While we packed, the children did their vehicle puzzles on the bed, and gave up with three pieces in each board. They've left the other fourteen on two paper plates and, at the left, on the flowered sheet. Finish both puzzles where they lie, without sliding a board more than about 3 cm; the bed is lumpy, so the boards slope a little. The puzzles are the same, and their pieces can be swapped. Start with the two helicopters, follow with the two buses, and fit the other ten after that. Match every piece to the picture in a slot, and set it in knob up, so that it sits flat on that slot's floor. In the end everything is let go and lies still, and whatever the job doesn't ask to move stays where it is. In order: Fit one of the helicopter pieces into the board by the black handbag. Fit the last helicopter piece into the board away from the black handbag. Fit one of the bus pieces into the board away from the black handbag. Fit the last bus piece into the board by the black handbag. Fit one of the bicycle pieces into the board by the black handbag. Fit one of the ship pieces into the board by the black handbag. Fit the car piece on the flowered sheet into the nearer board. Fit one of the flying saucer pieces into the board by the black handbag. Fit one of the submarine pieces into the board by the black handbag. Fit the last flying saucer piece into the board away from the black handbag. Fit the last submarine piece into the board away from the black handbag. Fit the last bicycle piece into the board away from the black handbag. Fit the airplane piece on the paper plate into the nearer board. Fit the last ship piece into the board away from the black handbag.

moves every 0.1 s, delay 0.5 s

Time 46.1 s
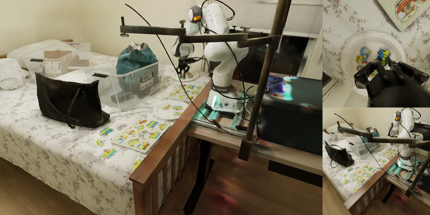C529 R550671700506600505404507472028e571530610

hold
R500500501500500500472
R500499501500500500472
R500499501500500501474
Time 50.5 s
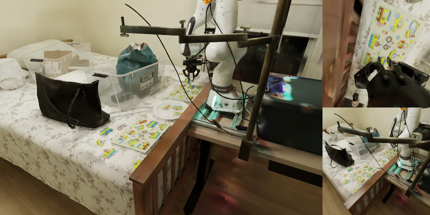C529 R560656636505600496401505515029e578497575

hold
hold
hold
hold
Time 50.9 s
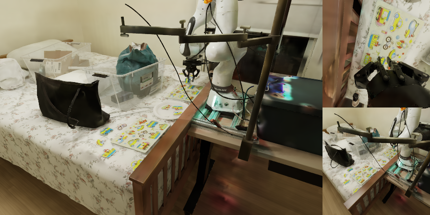C529 R560656636504600497401505516029e578497575

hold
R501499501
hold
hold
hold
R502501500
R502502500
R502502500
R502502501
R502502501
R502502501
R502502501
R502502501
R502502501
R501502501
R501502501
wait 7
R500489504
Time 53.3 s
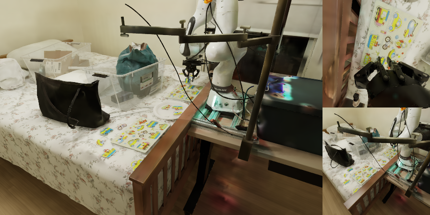C529 R559656636504600497402504517029e578497574

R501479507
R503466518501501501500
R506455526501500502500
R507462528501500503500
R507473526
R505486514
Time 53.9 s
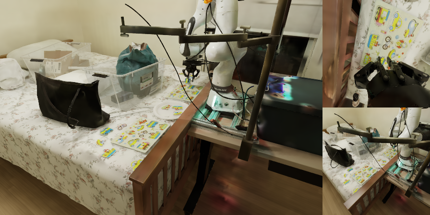C529 R559655637503600498402504517029e578497574

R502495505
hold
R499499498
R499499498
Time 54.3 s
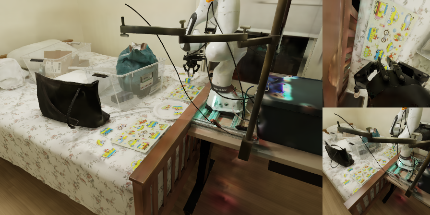C529 R561647645501600501402501517029e581495571

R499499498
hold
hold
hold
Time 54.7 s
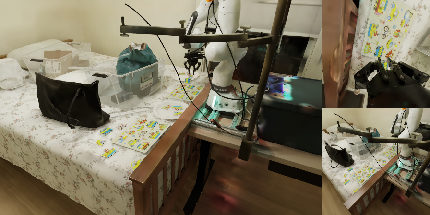C529 R562645648500600502402500517029e582495570

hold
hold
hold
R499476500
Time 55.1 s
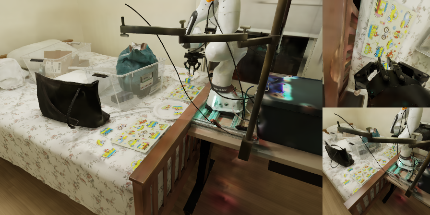C529 R562645647500600500402500517029e582495570

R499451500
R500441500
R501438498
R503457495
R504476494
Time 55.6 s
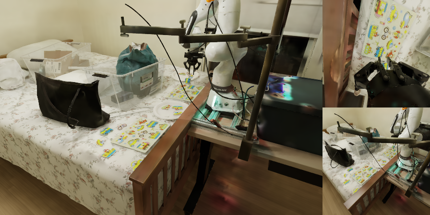C529 R562644647500600499402501517029e582494570

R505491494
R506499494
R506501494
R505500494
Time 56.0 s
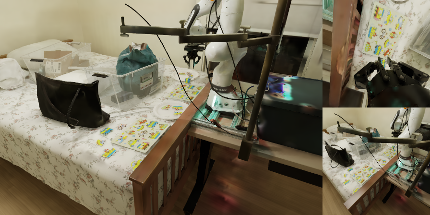C529 R560631649499600498401499517029e585492563

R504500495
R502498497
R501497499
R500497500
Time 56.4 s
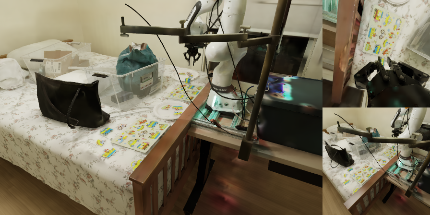C529 R560627649498600498401499517029e587491558

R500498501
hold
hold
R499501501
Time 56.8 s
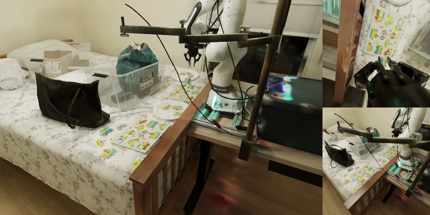C529 R561628647501600498402501517029e588491558

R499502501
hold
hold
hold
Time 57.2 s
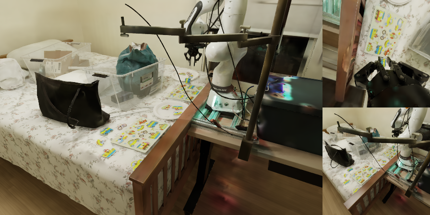C529 R562627647500600499402501518029e588490557

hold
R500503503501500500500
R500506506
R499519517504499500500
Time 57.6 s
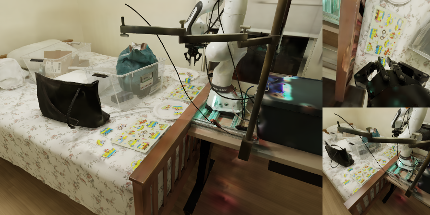C529 R561627647500600499402500517029e588490557

R498532528507498499500
R497552544510497498500
R496568556513496497500
R496575562513496497500
R495578566513496496500
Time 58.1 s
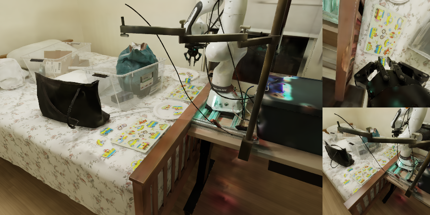C529 R561627648500600501402500517029e588491558

R496565557510496496500
R497552548507497497500
R498533534504499498500
R499518524
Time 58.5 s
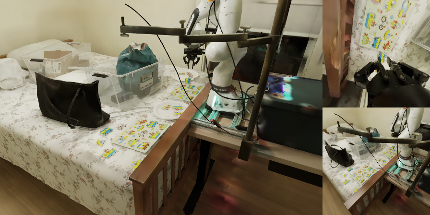C529 R560638659500599514401497515029e582495569

R500508516
R500503511
R501502508
R501503506
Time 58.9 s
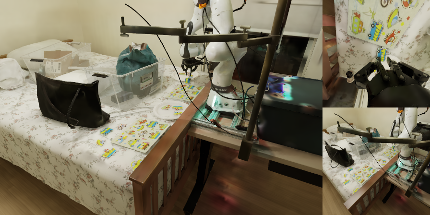C529 R559656672501597525401499511029e573506588

R501504505
R501504503
R501504501
R501502500
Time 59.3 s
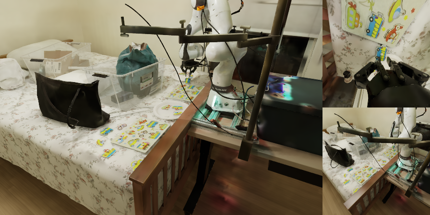C529 R558659675502596526401499511029e571509592

hold
hold
hold
hold
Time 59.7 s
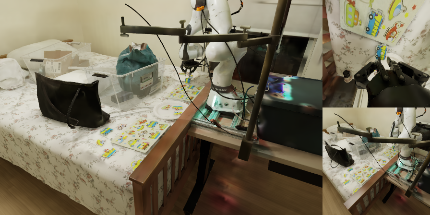C529 R558659677502596527401499511029e571510592

hold
hold
hold
hold
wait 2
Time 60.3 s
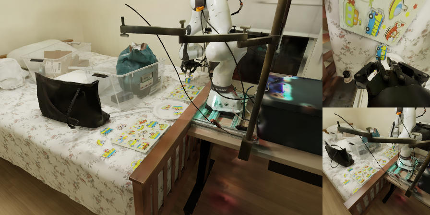C529 R559660677502596526401499511029e570510593

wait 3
R500503499
R500508499
R500514499501499500500
R500519500
R500523500
R499525502502499501500
R498523504503499502500
R497521506503499502500
R497518507503499502500
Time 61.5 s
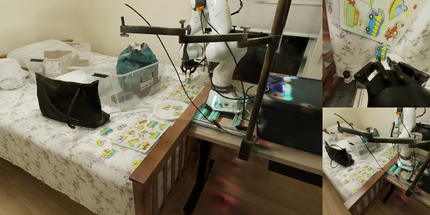C529 R559660676502597526401500511029e570511593

R496514507
R496511507
R496509506
R496508506
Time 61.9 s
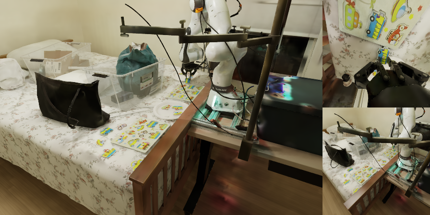C529 R559665675503597525401500511029e569513595

R496507505
R497507505
R498507504
R499506503
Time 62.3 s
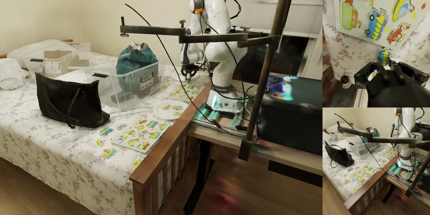C529 R559667676502597525401499511029e569515597

R500503502
hold
hold
R500498500
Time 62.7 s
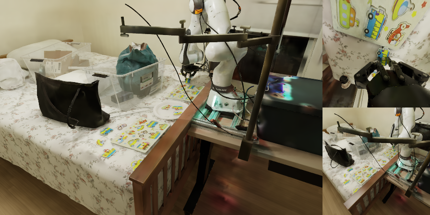C529 R559668676501596527401498511029e569515598

R500498499
R500498499
R500498498
R500498499
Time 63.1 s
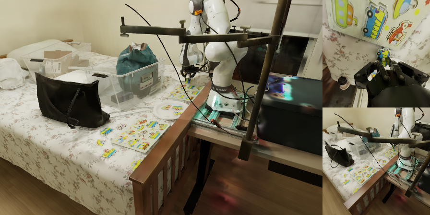C529 R559669677501596528401498511029e569517599

R500498498
R500498498
R500498498
R500498498
R500498498
R500498498
R500499498
R500499498
R501500497
R501500497
R501500498499501499472
R500499498499500499472
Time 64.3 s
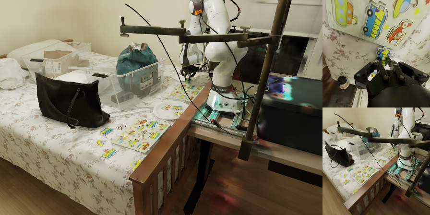C529 R558669677501596528401498510029e569517599

R500499499499500499474
R500499499499500499483
R500497499500500500489
R501494500500501500489
R501487500500501500489
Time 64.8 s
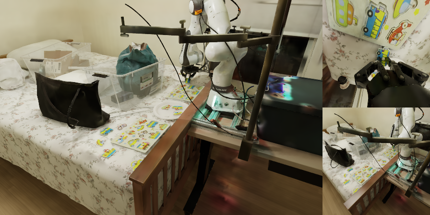C529 R558669677501596528401498510022e569517599

R502481499
R503478491497503499490
R504477483495504499490
R506482468491509498490
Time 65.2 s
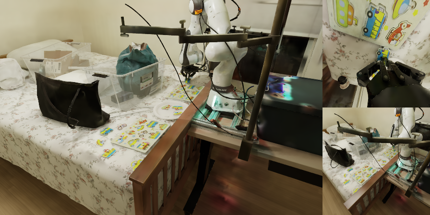C529 R558668677501596527401498510011e569516598

R508488455488513498490
R509496445485516499490
R509502441484517499490
R509507450486515500490
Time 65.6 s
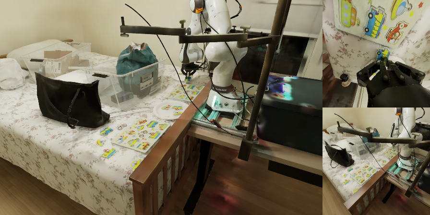C529 R559664676501597526401499511011e570513595

R507510461489513500490
R504512477493510500490
R501513488496507501490
R499512496499505501490
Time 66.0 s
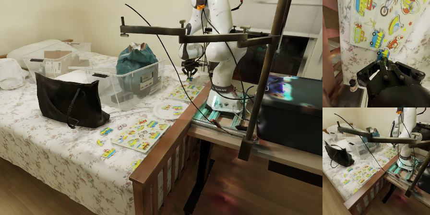C529 R561661663506599512402503521011e571507589

R499512501500504501490
R499511504500503500490
R500509506
R500508507501503500490
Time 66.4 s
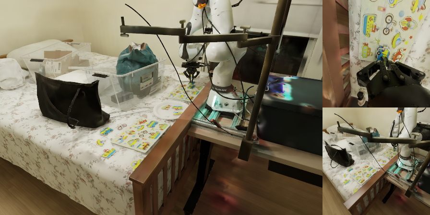C529 R564664651507600500405507530011e571505587

R499507507501503501490
R499507508501503501490
R499507508
R500506508
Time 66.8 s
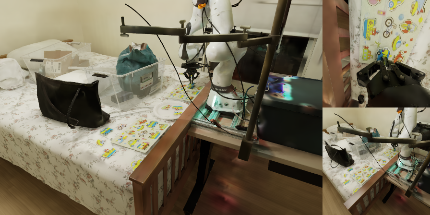C529 R563665649507600498405507531011e571505587

R499504507
R499502504
R499501502
hold
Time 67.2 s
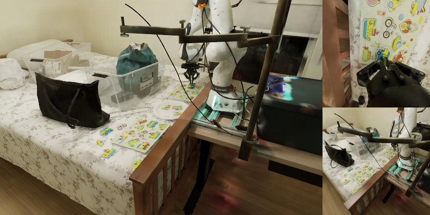C529 R563666649507600497406507533011e571506587

hold
hold
hold
hold
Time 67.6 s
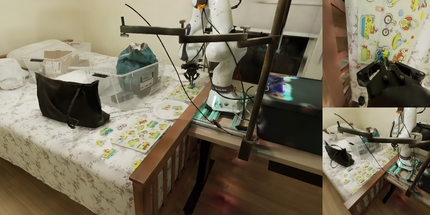C529 R563667650506600498406507534011e571507589

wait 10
R500501499
R500504498
R500506498500499501490
R500509497
R501510498
R501510498
R501508499
R500507500
R500506500
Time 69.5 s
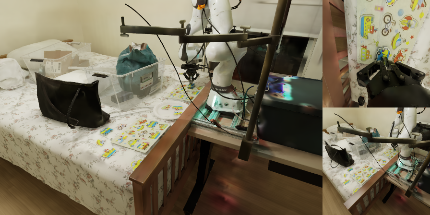C529 R563667650506600499406506534011e571507589

R500505500
R500505500
R501505501
R500504501
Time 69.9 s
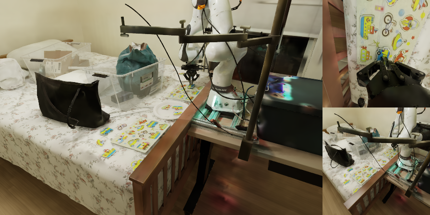C529 R563669650506600499406506534011e571508590

R500503502
R499502502
R499500502
R499500503
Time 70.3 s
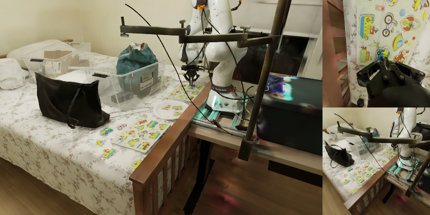C529 R563670650505600499406506533011e571509591

R499500503
R499501503
R500502502
R500502502
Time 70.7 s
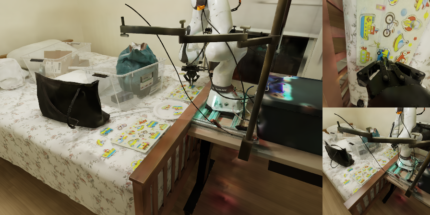C529 R564671649506600499406506533011e571509592

R500501502
R499501502
R499500502
R499500502
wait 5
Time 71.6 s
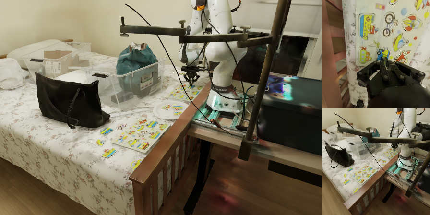C529 R563671650505600499406506533011e571509592

R500500499500500500517
R500499499500500500517
R500496499500500500517
R500492499500500500509
R499484498
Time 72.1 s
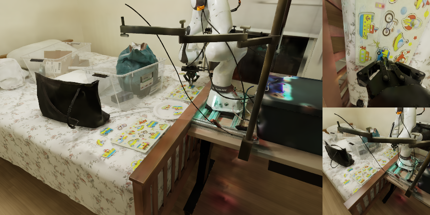C529 R563671650505600499406505533011e571510592

R497475496
R490470488500499500500
R482466479501498500500
R470472461501497500500
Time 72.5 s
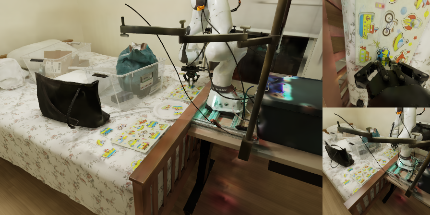C529 R563671650505600499406505533028e571509592

R461478446502496499500
R455485431502495499500
R452488424504494499500
R454490419505494500500
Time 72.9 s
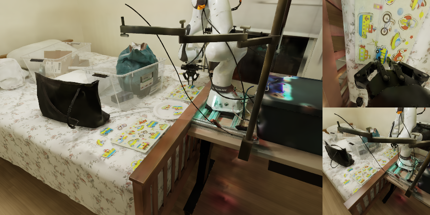C529 R561668651504600500406504533028e571508589

R457490417505494501500
R461490416505494501500
R463490416505494502500
R464490416505494502500
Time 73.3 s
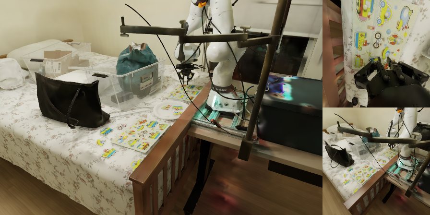C529 R549663638504600501404504528028e568503581

R465491415505494503500
R465492414505494503500
R466493413504494503500
R466493413504494503500
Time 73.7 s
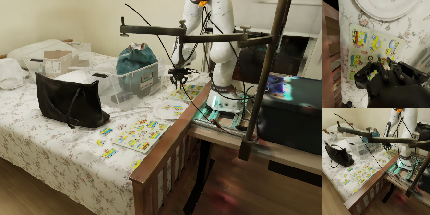C529 R533663615505600505402504521028e561500569

R466494415503494503500
R466494417503495503500
R466496420503496503500
R463497423503496502500
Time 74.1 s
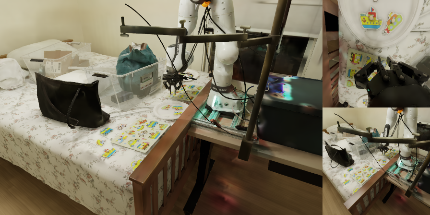C529 R521663591504599510401502513028e556498554

R459499426504496501500
R454500430505495500500
R451501432505495500500
R446502435505495500500
